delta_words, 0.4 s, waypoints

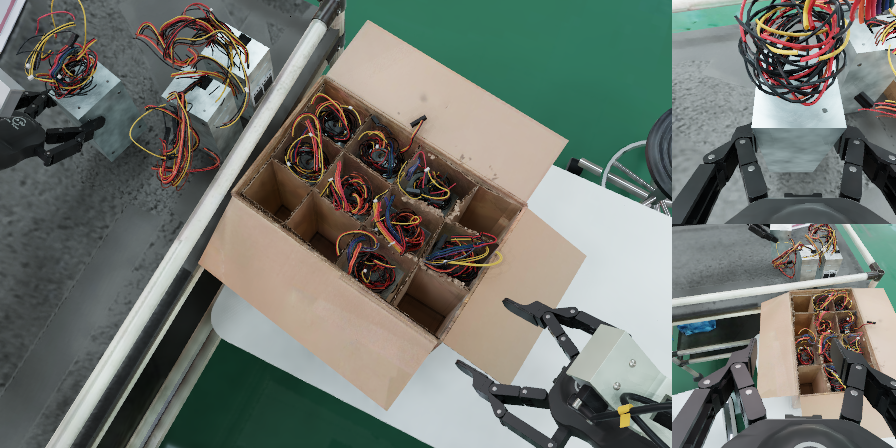R 143 655 90, -63 58 52, 64 -1 77, 70. L -372 918 461, 53 57 63, 76 1 -65, 63. Camera 1070, 0 96 29, 100 0 0

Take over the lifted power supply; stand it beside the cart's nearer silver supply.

R right 0 tipaway 0 open 1 L right 1 down 5 near 1 tipaway 0 close 41
